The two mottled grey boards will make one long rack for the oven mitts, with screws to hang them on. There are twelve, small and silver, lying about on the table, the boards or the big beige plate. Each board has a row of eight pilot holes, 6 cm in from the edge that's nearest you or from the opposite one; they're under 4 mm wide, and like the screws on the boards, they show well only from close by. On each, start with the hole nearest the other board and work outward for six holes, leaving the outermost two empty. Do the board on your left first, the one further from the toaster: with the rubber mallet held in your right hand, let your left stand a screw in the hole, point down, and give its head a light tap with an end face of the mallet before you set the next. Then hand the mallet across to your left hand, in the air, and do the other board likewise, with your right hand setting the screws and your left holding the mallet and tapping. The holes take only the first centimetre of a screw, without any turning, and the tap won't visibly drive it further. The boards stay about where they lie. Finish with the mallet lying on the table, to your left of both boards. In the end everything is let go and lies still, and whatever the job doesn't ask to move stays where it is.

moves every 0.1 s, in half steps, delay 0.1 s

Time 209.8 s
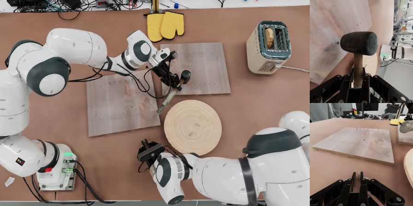C569 R477756295461557572588501547018e569621252 L524732358562559449550420468026e407624329

R502504500
R502504500
R502504500
R502504500
R502504500500500500482 L500542502
R502504500500500500482 L500584502
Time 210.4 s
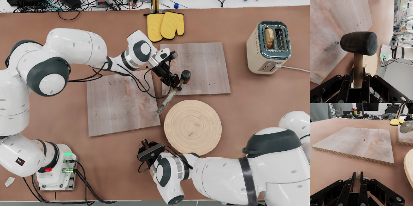C569 R477756295461557572588501547016e569621252 L524733358562559449550420468026e407625329

R502504498500500500483 L500582502
R502502498498500500494 L504564502
R502486498498500500494 L510500506
R502468498498500500494 L512442512
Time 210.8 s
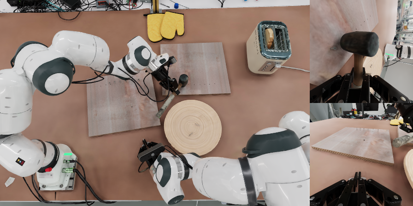C569 R477756295461557573588500547006e569621252 L522741356562559448550420467026e408628331

R502454498 L490434512
R502438498 L468434508
R508430504496502498494 L428442499
R514424512490504496494 L394452491498498502490
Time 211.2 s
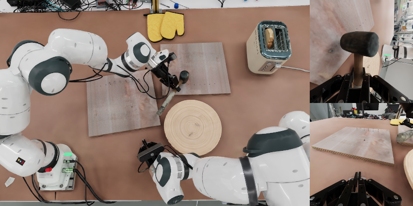C569 R477754295462558572588500547006e570619253 L521735359563559450549420466026e405624329

R530422528480508490494 L372460485
R542420540470510488494 L362462481
R556416555462514484494 L378466479
R563414563456516482494 L396472481
